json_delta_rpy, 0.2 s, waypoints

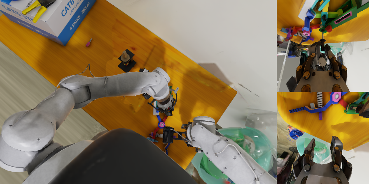R 344 -139 138, 0 0 -100, 83 56 0, 53. L 391 -13 107, -3 -49 -87, 99 -11 2, 10. Camera 182 20 1039, 19 16 -97, 63 -78 0

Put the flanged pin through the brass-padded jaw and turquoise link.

{"right": {"position": {"x": -0.1, "y": 0.2, "z": 0.0}, "grip": 0.45}, "left": {"position": {"x": 0.9, "y": -1.3, "z": -0.4}, "rotation": {"roll": -0.1, "pitch": 0.2, "yaw": 0.0}, "grip": 0.00}}
